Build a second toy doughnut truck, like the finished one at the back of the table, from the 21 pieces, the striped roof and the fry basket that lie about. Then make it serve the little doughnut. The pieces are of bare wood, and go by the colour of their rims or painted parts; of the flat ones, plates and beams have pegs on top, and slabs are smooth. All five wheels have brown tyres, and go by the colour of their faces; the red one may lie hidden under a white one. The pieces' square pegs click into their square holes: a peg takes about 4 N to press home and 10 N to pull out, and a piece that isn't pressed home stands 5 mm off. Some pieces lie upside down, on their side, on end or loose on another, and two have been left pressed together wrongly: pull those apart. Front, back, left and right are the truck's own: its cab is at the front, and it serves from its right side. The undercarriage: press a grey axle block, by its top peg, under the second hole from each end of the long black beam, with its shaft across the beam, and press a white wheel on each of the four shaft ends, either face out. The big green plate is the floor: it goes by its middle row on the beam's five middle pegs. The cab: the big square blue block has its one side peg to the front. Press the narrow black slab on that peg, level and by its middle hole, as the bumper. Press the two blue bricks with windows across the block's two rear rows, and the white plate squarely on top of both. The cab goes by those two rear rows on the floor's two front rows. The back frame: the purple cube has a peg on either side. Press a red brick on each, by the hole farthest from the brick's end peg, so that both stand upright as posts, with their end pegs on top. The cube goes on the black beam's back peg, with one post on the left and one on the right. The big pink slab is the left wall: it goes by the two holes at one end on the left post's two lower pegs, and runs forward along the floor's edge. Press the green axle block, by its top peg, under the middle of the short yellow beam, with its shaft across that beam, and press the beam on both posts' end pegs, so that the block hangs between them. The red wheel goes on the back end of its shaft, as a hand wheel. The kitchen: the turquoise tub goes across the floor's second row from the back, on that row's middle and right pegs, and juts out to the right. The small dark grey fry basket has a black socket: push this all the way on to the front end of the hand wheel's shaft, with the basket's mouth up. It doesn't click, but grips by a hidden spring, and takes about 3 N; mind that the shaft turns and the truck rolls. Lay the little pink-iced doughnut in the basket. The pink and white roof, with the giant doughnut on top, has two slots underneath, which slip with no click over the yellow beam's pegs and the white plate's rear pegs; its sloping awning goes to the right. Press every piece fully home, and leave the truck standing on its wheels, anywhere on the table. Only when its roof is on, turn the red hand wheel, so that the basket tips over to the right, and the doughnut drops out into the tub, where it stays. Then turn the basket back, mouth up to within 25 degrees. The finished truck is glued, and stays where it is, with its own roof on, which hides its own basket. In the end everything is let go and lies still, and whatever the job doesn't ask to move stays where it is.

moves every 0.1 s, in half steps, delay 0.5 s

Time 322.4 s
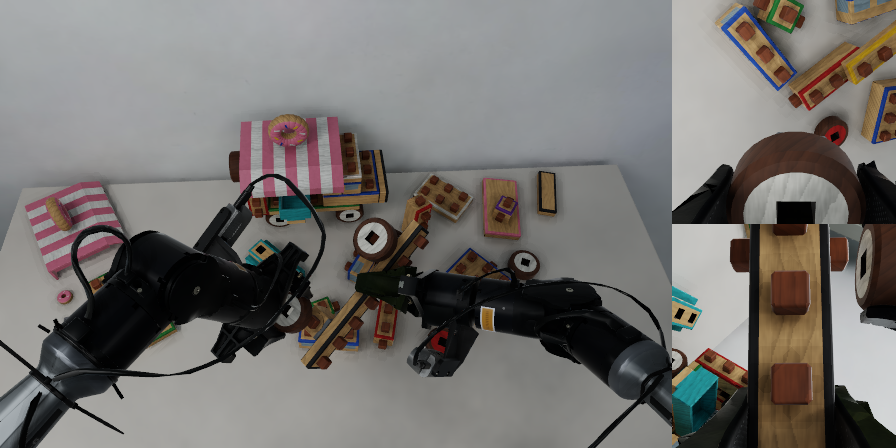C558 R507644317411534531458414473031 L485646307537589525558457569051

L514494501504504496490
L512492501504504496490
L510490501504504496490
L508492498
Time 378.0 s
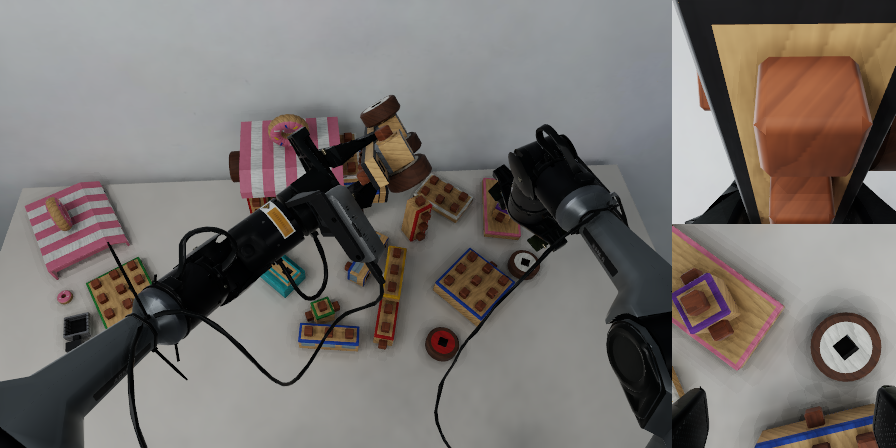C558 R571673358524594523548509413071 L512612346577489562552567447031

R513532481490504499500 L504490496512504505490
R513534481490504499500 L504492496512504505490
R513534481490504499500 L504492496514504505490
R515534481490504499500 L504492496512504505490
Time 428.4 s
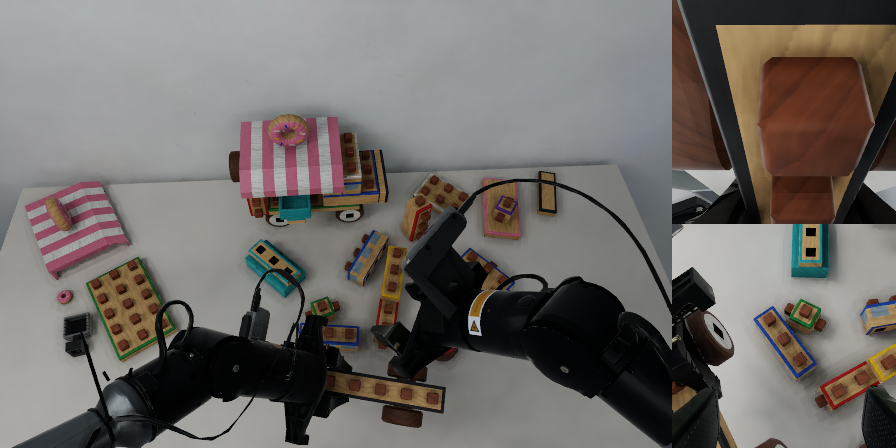C558 R513637303450577540562500578061 L500670292554583513509478597031

L486574497482480503490
L488560495488488503490
L488550493492494504490
L488542493494498504490
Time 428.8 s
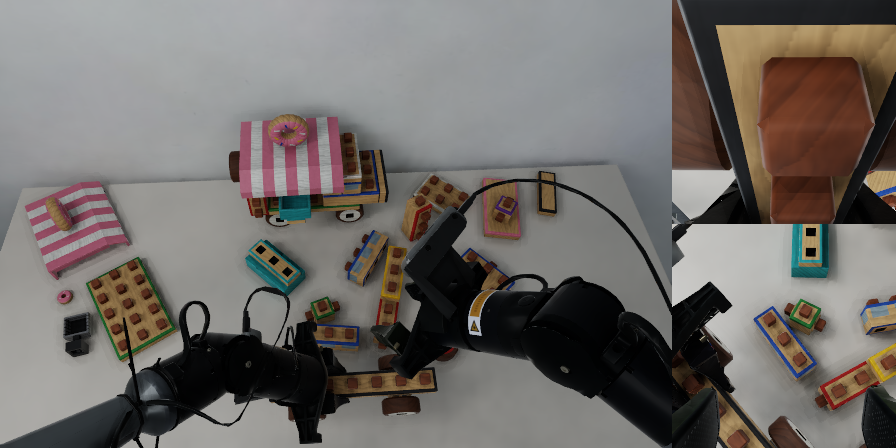C558 R513637303450577540562500578061 L499681293551585511486495599031

L488536491494498504490
L488530491494498504490
L486526491494498504490
L487524489494498504490
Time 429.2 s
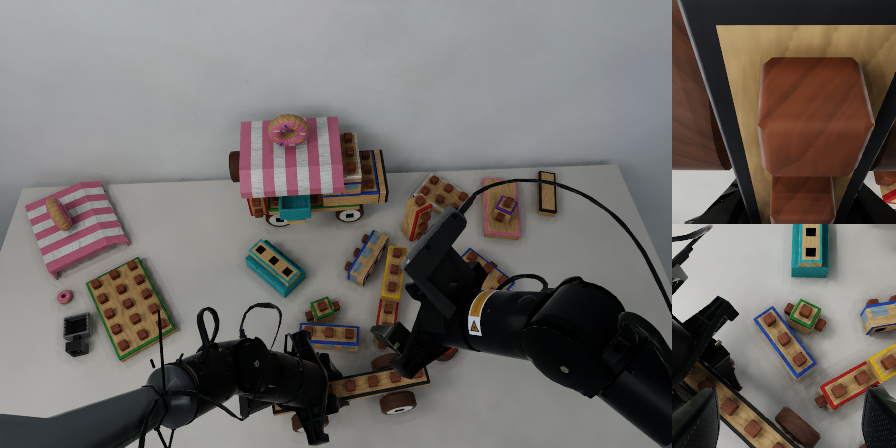C558 R513637303450577540562500578061 L499688294550586511479499598031

L487522489494498504490
L487522489494498504515
L487522489494500504515
L487522489494500504512
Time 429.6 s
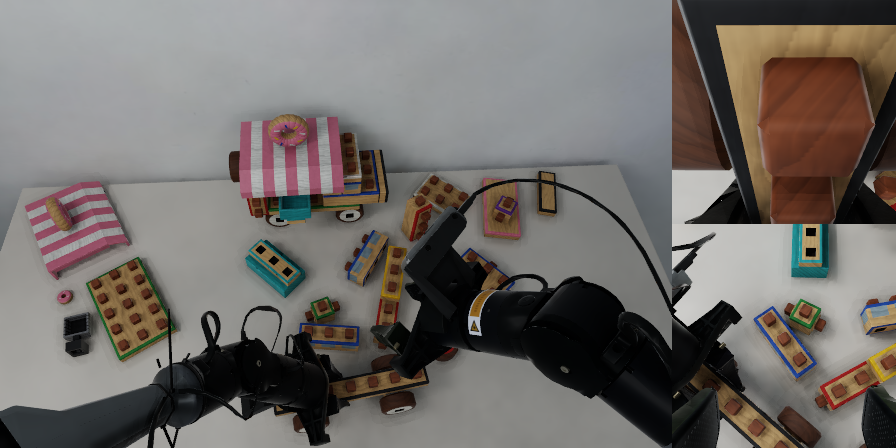C558 R513637303450577540562500578061 L499689294550586512479499598031

L487522487492500504500
L487522487492498504500
L487522487492498506500
L487524487492498506500
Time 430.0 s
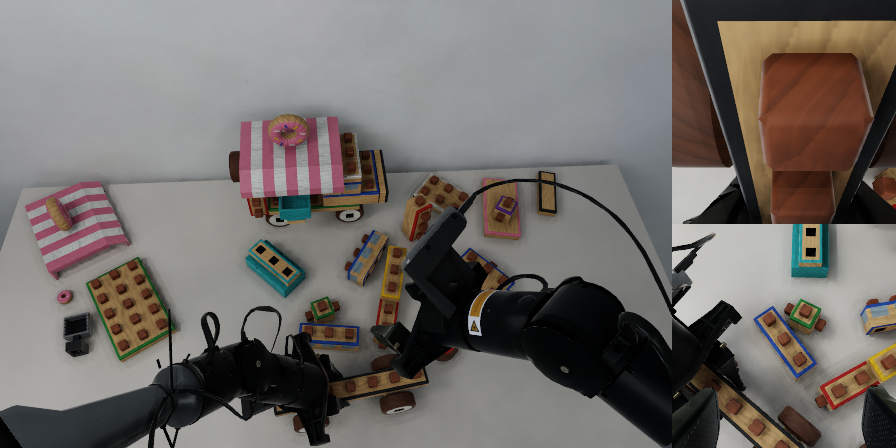C558 R513637303450577540562500578061 L500689294551585512479499598044

L487522487492500506500
L487522487494500504500
L487522487494500504500
L483516485492500504500
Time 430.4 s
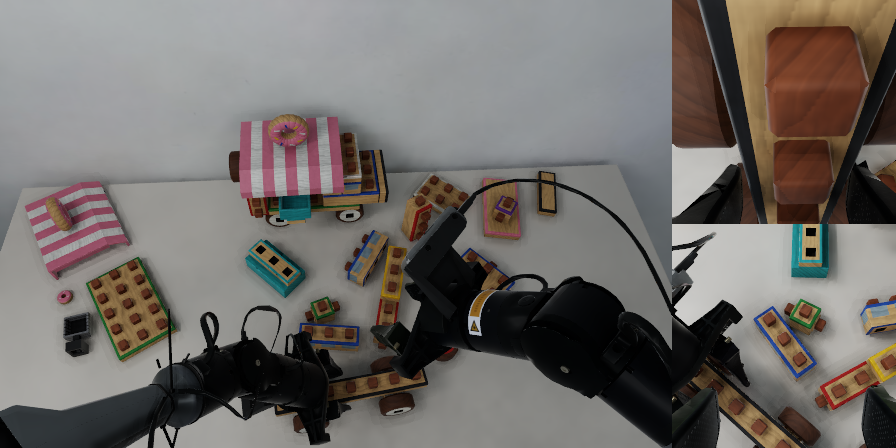C558 R513637303450577540562500578061 L500689295551585512479499598045

L479510485492500506500
L475502485492500506500
L471498482494500506500
L473496481492500504500
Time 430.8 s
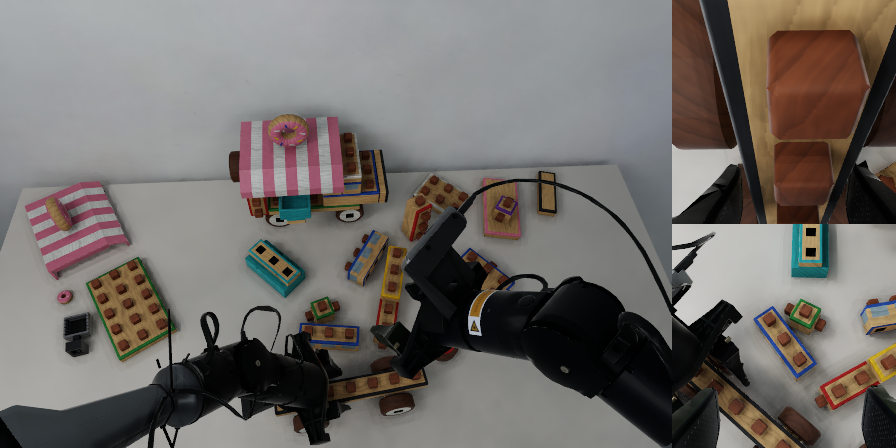C558 R513637303450577540562500578061 L500689295551585512479499598045

L477504481490500503500
L477508479490500503500
L477508477490502505500
L477506477490502505500
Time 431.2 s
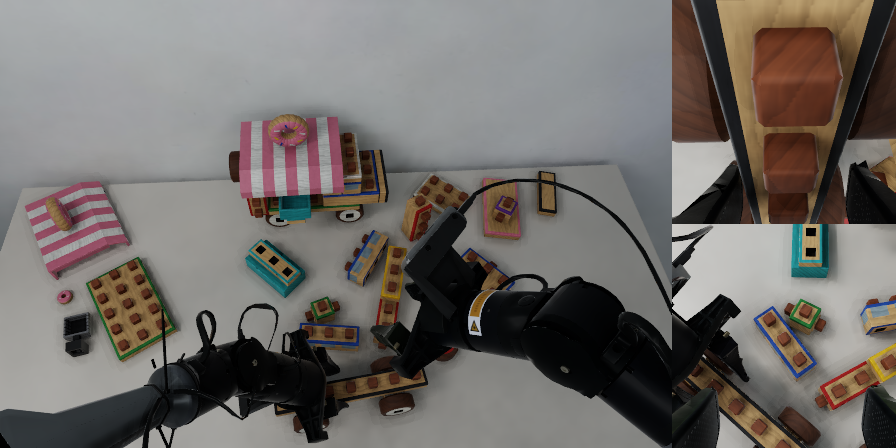C558 R513637303450577540562500578061 L498687295550585514478497598045

L479510477490502505500
L479512481490500505500
L481510481490500503500
L483512481490500503500
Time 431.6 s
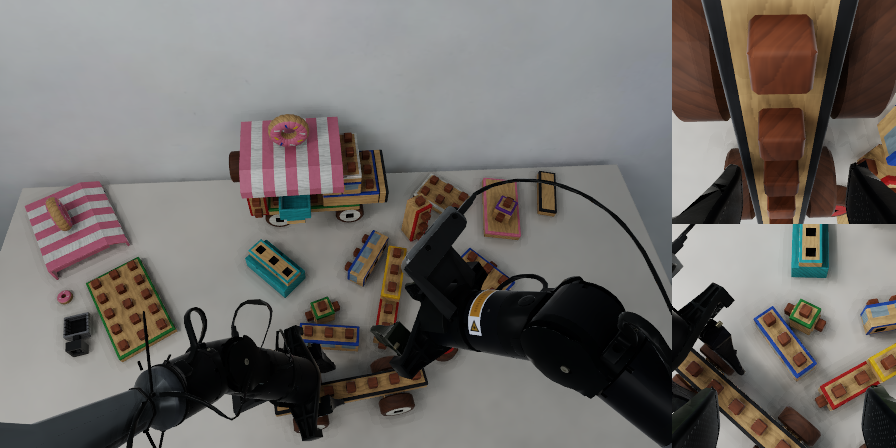C558 R513637303450577540562500578061 L497684295551585514478497597045

L485514481492500504500
L485518481492500504500
L485520481492502506500
L485522481490502505500
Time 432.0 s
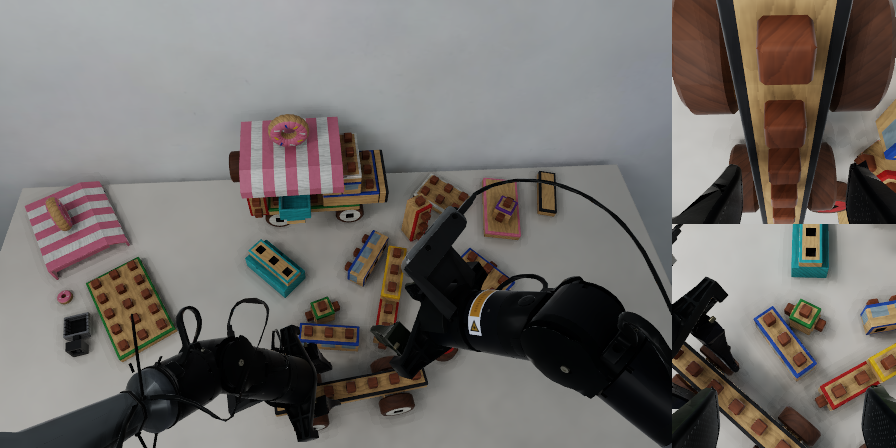C558 R513637303450577540562500578061 L495683295551585514478497598045

L485522481490502505500
L487520481490500505500
L487520481490500503500
L487520481490500503500
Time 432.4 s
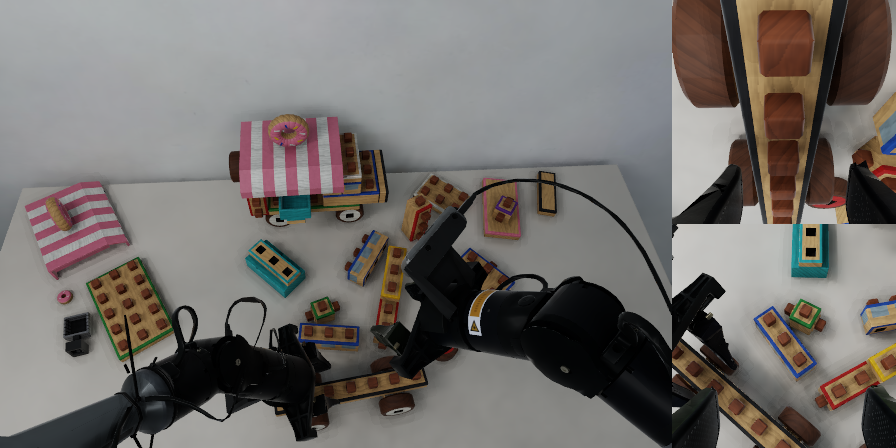C558 R513637303450577540562500578061 L495682295551585514478497597045

L487520481492502504500
L487520481492502504500
L487520481492502504500
L487520481490500503500
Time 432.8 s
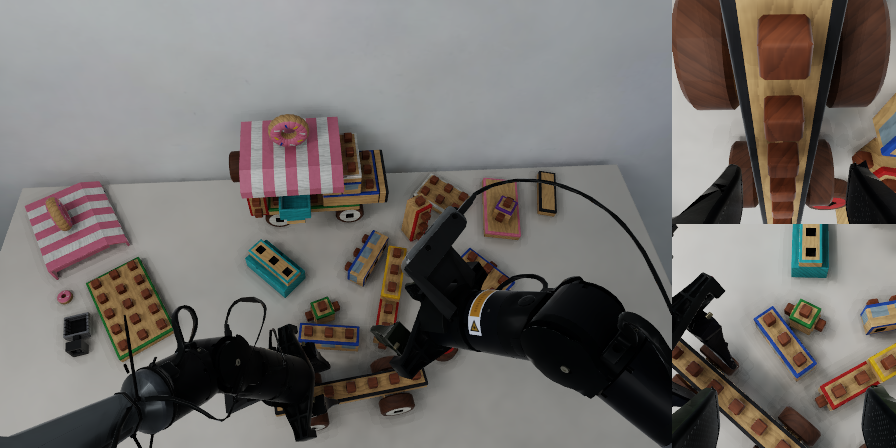C558 R513637303450577540562500578061 L495682295550585514478497597045

L487520481490500503500
L487520481490500503500
L487520481490500503500
L487520481490500503500
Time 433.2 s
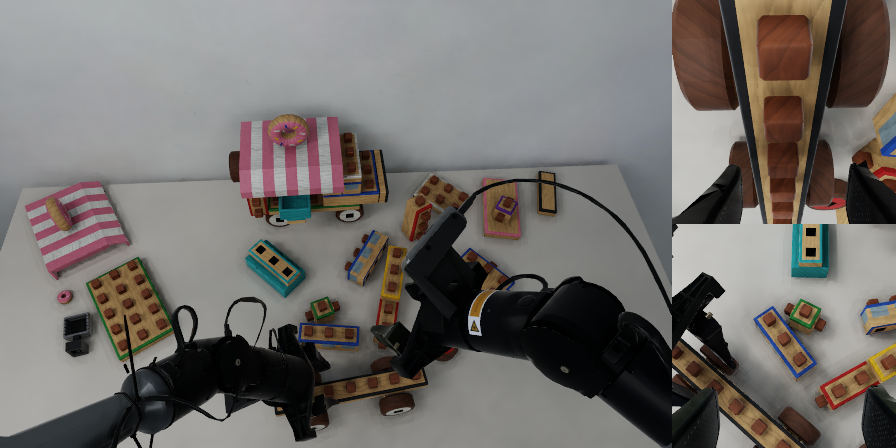C558 R513637303450577540562500578061 L495682295551585514478497598045

L487520481490500503500
L489518483492500504500
L495514488494502504500
L496508494
L498506496
L498506498
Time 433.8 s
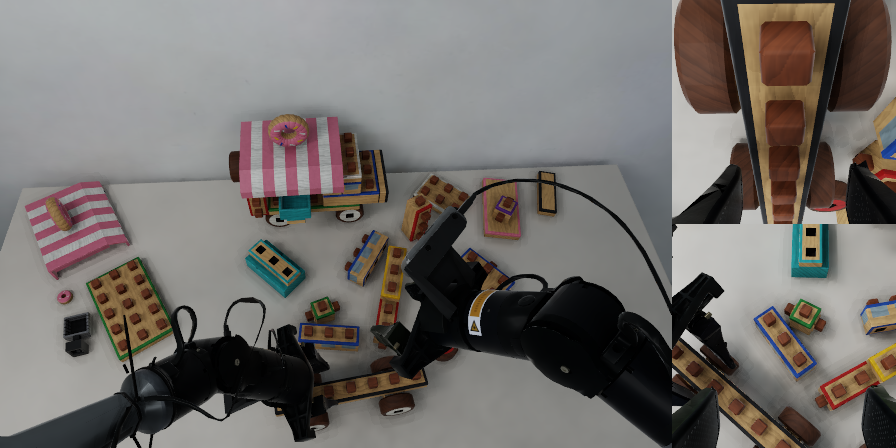C558 R513637303450577540562500578061 L494683294550586513478499598045

L498506500
L498506500
L499490512502500498509
L501474524504500496509
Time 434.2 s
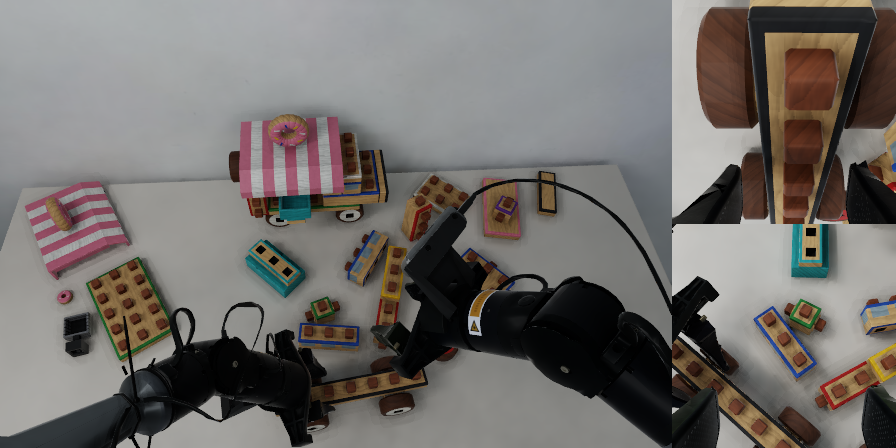C558 R513637303450577540562500578061 L494684293550586511478500598045

L497444550508498492523
L494418570513498489519
L473412587515496491529
L455420592516496495520
L440448581512496501510
